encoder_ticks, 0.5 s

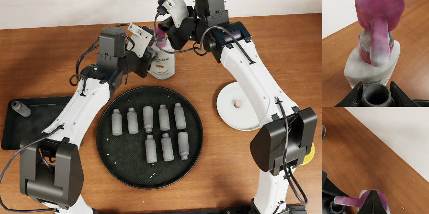R joints 18 118 112 -31 -29 -19, 516 2 276, 53 68 -51, 79 -62 0, 0. L joints -17 106 80 -11 22 12, 482 39 197, 60 -58 -55, -67 -74 6, 28. Camera 24 20 891, 37 0 -93, -5 -100 -2
2255,3385,3323,1696,1723,1830,0,1860,3255,2961,1918,2301,2188,28

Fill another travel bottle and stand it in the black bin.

2255,3385,3323,1696,1723,1830,0,1859,3264,2994,1900,2300,2186,0
